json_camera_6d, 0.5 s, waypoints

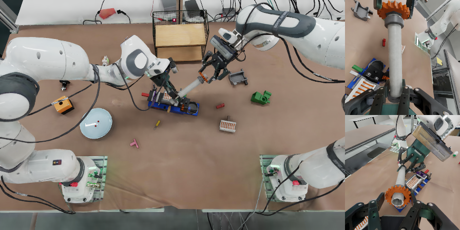R 151 -180 888, -62 62 48, -52 -78 35, 63. L 27 -85 927, 60 61 53, 17 55 -82, 28. Camera 1055, -2 -33 -94
{"right": {"position": [0.151, -0.180, 0.888], "rotation": [-0.592, 0.037, -0.805, -0.519, -0.782, 0.346], "gripper": 0.063}, "left": {"position": [0.027, -0.085, 0.927], "rotation": [0.785, -0.578, -0.223, 0.170, 0.547, -0.820], "gripper": 0.028}}

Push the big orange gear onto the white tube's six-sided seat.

{"right": {"position": [0.140, -0.173, 0.887], "rotation": [-0.615, -0.039, -0.787, -0.429, -0.821, 0.377], "gripper": 0.023}, "left": {"position": [0.026, -0.086, 0.926], "rotation": [0.785, -0.578, -0.222, 0.170, 0.546, -0.820], "gripper": 0.000}}
